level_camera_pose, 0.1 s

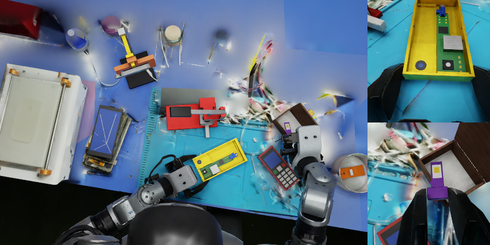R 275 809 74, -9 75 65, 100 4 9, 20. L 46 862 -7, 78 50 37, 44 -1 -90, 68. Camera 873, 1 99 14, 100 -1 0
R569702268491575565600504509020 L512716248578550537544499410068

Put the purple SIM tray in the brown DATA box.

R571700271493573568600502508003 L512716248578550537544499410052
